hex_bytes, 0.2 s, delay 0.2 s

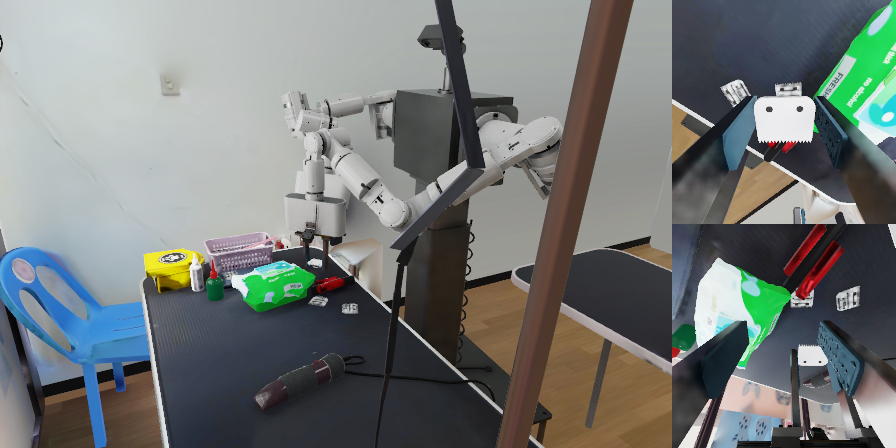R -59 488 1224, -15 92 -36, 92 0 -38, 56. L -53 522 1129, 0 100 0, -91 0 41, 44. Camera 653, 0 34 94, 100 0 0

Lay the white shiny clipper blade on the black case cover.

79C8468497FB7FE7F46A77F58087F37F77FF800A3B
